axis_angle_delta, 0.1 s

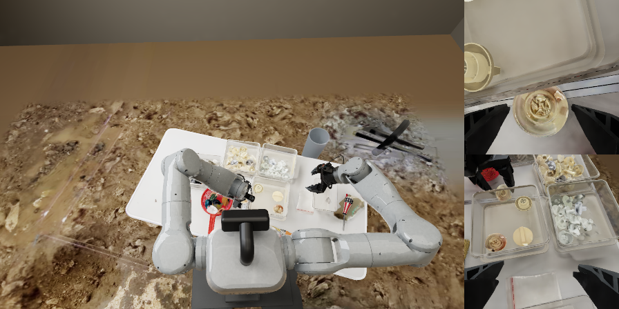R 360 -333 216, 24 52 -82, 90 -43 0, 78. L 353 -22 31, 16 -20 -97, -85 47 -24, 67. Camera -121 20 1302, 50 1 -86, -1 -100 -2

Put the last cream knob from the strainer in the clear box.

right position: 0.0 0.0 0.0; rotation: -0.22 -0.97 -0.11 0.1; gripper: 7.9
left position: 0.0 -0.2 -0.5; rotation: 0.04 0.38 -0.92 0.1; gripper: 6.8
